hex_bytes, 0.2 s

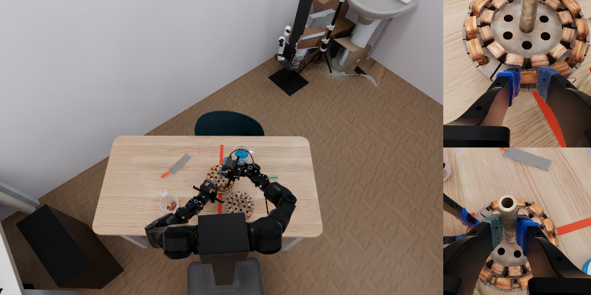R -28 1201 529, -76 59 28, 35 0 94, 14. L -66 1273 473, 40 57 71, 88 -1 -48, 18. Camera 1370, -2 88 48, 100 2 0

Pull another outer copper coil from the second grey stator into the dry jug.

7EA7FC7FD80B7FA7F4FFF86E7FA7ED80684E809FFF
